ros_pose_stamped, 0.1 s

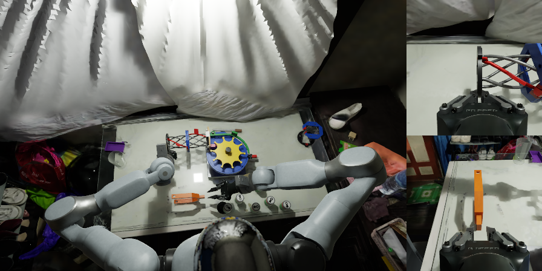R 290 3 87, 0 76 -65, 100 0 0, 24. L 522 185 117, 63 0 -77, 2 -100 2, 7. Camera 14 46 1230, 46 -3 -89, -8 -100 0
right_pose: {position: {x: 0.2903, y: 0.0025, z: 0.0868}, orientation: {x: -0.642, y: -0.640, z: -0.299, w: 0.297}}
right_gripper: {position: 0.0241}
left_pose: {position: {x: 0.5218, y: 0.1855, z: 0.1173}, orientation: {x: 0.942, y: 0.011, z: 0.335, w: 0.005}}
left_gripper: {position: 0.0071}

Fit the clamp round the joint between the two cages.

right_pose: {position: {x: 0.2886, y: 0.0034, z: 0.0857}, orientation: {x: -0.642, y: -0.641, z: -0.298, w: 0.298}}
right_gripper: {position: 0.0245}
left_pose: {position: {x: 0.5211, y: 0.1833, z: 0.1182}, orientation: {x: 0.942, y: 0.010, z: 0.335, w: 0.008}}
left_gripper: {position: 0.0000}
